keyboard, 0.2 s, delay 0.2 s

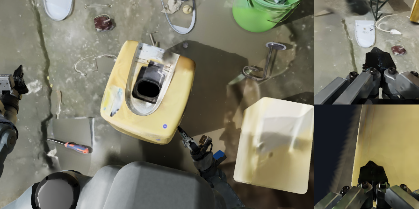R 84 1163 157, -56 -46 69, -29 89 36, 0. L -483 1009 353, -3 42 91, 100 0 3, 0. Camera 1443, 0 98 21, 100 0 0

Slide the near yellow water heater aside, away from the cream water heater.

R> s1
